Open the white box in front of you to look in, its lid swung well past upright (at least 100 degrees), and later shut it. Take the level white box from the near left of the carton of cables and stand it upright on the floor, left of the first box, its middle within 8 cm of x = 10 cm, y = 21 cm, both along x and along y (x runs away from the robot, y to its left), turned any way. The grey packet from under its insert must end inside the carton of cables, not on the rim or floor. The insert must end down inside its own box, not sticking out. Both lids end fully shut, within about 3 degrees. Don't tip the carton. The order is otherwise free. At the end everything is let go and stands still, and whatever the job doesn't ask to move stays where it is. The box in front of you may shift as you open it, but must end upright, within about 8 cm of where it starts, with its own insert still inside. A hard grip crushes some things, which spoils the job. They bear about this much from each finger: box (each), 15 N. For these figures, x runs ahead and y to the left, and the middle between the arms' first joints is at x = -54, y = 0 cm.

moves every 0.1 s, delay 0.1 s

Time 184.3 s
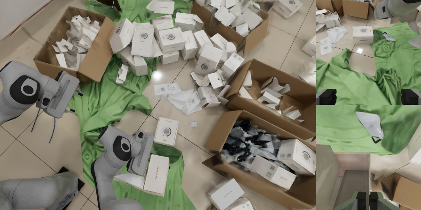C571 R498717257569563464524528593003e497639173 L405690319555582484472500404078e370606215

R497503509497508517500
R496502512500509517500
R495502514502510516500
R493503516504511516500
R493504517505512515500
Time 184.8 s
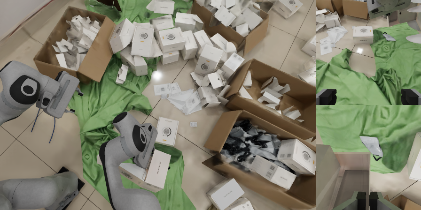C571 R496718264540580455530535589003e504641178 L405690319555582484472500404078e370606215

R493504518506512514500
R492502518506512514500
R492502518506512514500
R493503518505512514500
R493504519506512514500
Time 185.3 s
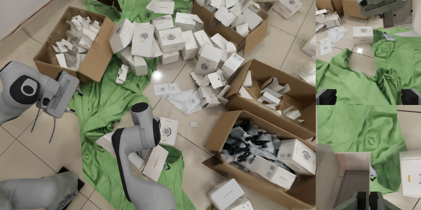C571 R493719273509591459540535585003e511643181 L405690319555582484472500404078e370606215

R492504521507513514500
R492504522508513513500
R492505523508513513500
R493507525509513512500
R494508527509513511500
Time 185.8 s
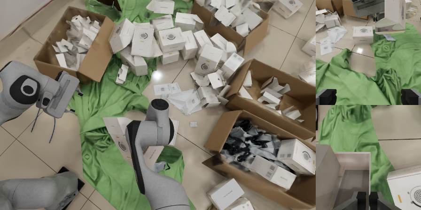C571 R490721285478594474551534579003e516645183 L405690319555582484472500404078e370606215

R494509530510513509500
R493510532511513508500
R493510533512513508500
R494510533512513508500
R495510533512514508500
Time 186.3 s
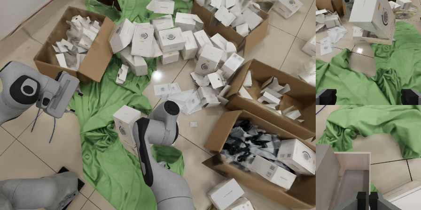C571 R487726302461592500564527571003e518649186 L405690319555582484472500404078e370606215

R495510534512514508500
R495511534513513507500e504517509
R496512535513513507500
R498508520507508504500
R499512518507506502500
